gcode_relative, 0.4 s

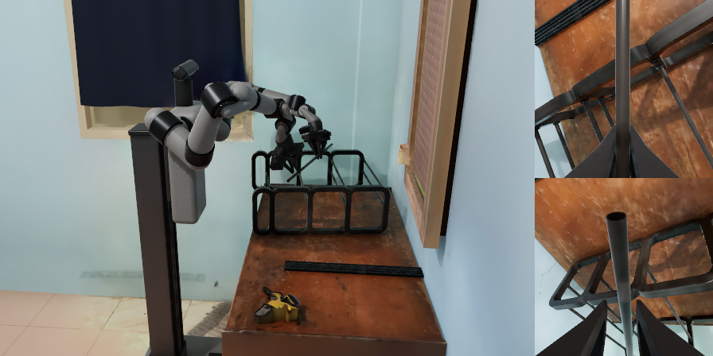R 369 -8 308, 31 22 -92, -90 38 -21, 23. L 447 214 292, 16 -51 -85, -89 30 -35, 9. Camera 456 -1689 893, -10 93 -34, 99 11 0

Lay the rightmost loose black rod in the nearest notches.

T1 G91 G1 X7.7 Y-33.2 Z-9.9 A1.7 B3.1 C-14.0 S24.5
T2 G91 G1 X-39.3 Y35.7 Z-9.0 A-0.8 B-1.6 C5.1 S0.0
